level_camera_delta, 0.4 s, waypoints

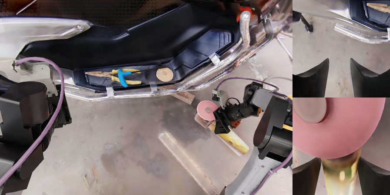R 318 828 301, -48 87 7, 70 34 63, 60. L -241 492 240, -19 54 82, 98 6 19, 36. Camera 899, 0 88 48, 100 0 0

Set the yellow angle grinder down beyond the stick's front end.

R499456529517501502459 L500500500500500500501
